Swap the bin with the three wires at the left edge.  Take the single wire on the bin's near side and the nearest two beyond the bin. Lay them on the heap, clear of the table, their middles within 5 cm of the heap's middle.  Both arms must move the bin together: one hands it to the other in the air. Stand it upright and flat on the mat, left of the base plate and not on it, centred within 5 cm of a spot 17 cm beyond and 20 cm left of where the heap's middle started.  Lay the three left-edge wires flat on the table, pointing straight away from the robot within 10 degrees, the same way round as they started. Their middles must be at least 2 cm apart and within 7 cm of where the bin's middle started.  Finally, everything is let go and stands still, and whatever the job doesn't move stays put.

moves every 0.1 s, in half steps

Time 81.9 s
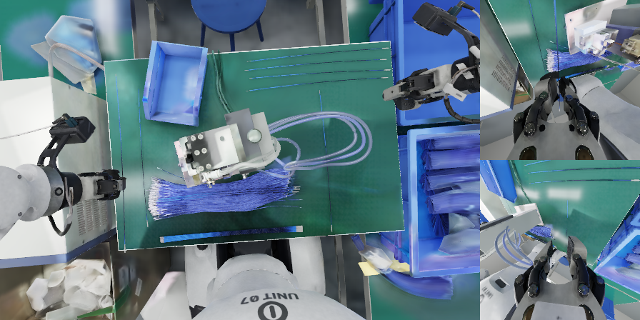C590 R572639285449586494586551506028e627554220 L443648244530595502595470509001e385556177

R481398541e481476507 L517404549505496480500e498506494
R461398535e473472512 L523404548505498482500
R450398533 L523406546505498484500
R444400528 L525408542503498486500
R444400528 L523410542503500486500
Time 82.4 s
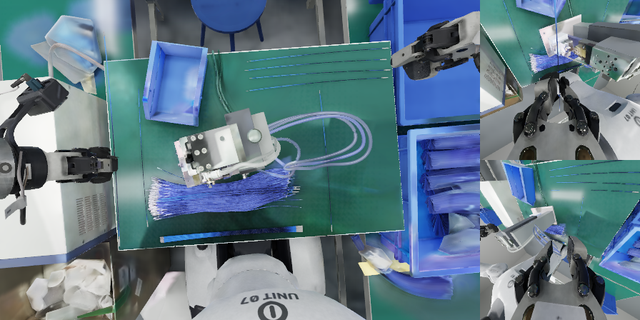C590 R562614292449586494586551506028e619546223 L450624254545589505588455510001e387552179

R436410524 L525412542503500486500
R428420519 L529414540501498486500
R427442511 L534432532501498490500
R429458505 L536450525502500494500
R434470499 L537460519
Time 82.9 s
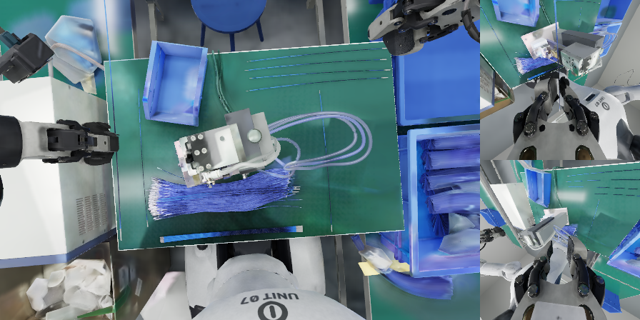C590 R545599295449586495586551506028e608539227 L459606261554584505584446510001e392544184

R432474499 L543466515502500498500
R430478497 L551472514
R428480495 L555476510500500498500
R454488497 L536486507
R452488499 L538492507
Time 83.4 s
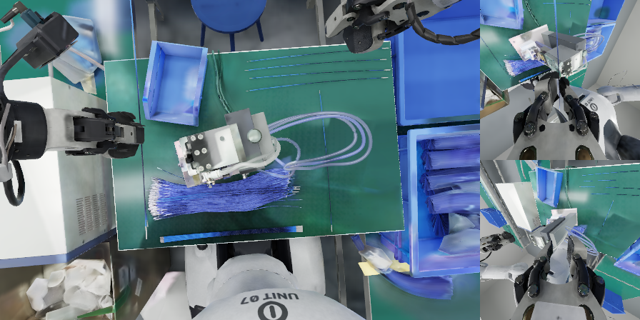C590 R530594294449586495586551506028e600536229 L471600263555583506583445510001e396538189

R440484500 L552492508
R424480495 L564490505
R452488497 L540496503
R452492497 L540498503
R440490498 L552498506
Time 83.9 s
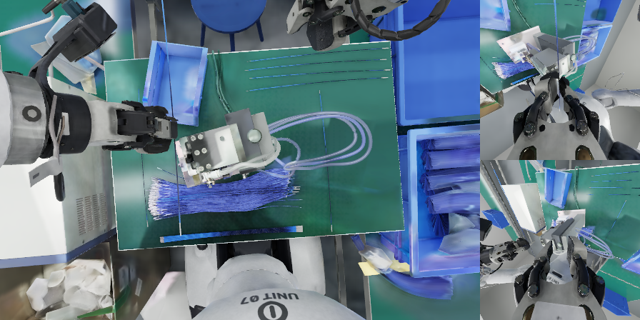C590 R516591293449586495586551506028e592535231 L483598265555583506583445510001e401534194

R430490495 L558496504
R452494497 L538500503
R462496499 L530502502
R464496499 L530502504
R464498497 L528500504
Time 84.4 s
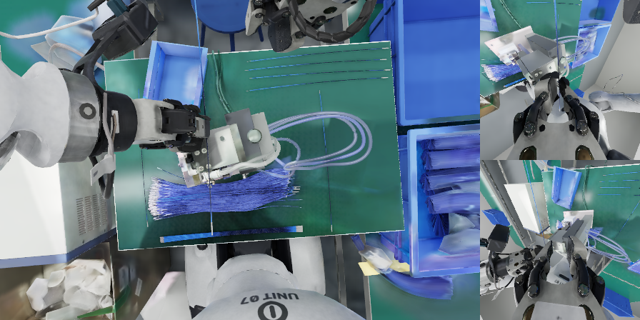C590 R505589292449586495586551506028e584535233 L493598265555583506583445510001e406531198

R470500498 L522500504e507504515
R476500500 L518500505e503504512
R482498501 L514500503
R486498501 L512500503
R486500499 L512500503
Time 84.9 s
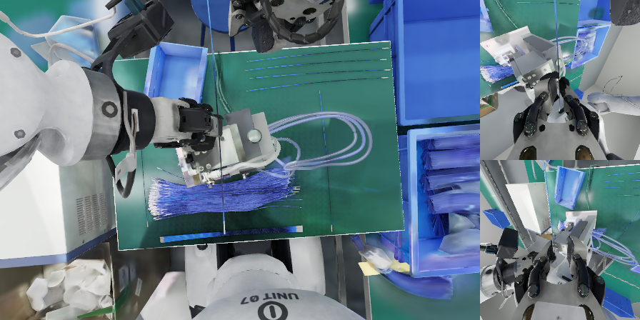C590 R500589292450586495586551506028e581535234 L497598265555583506583445510001e408531201

R484500499 L512500503
R484500499 L510500505
R486500501 L510500505
R490500501 L506500502
R494500502
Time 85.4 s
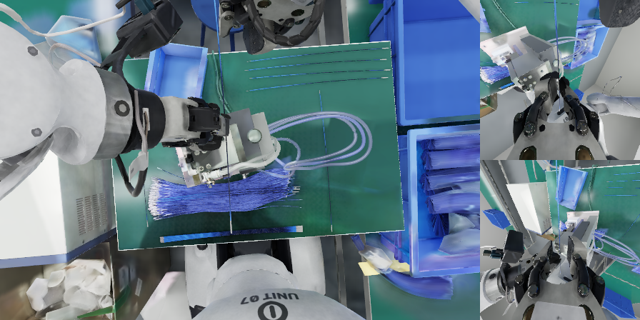C590 R497589292450586495586551506028e579535234 L498598266555584506583445510001e409531202

R498498500
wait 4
R494508500
R488516499
R486526497
R484526497
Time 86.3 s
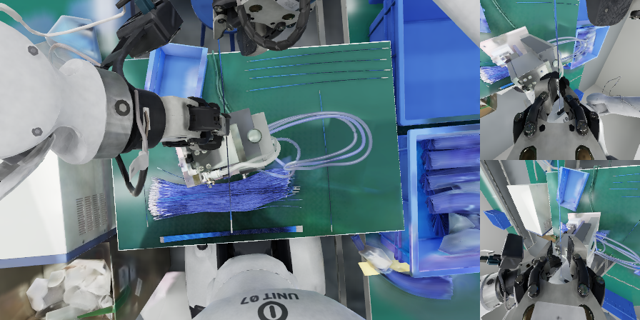C590 R496591292449586495586551506028e579536235 L499598266555583506583445510001e409531202

R486524497
R488520497
R490516497
R494510496
R494508496
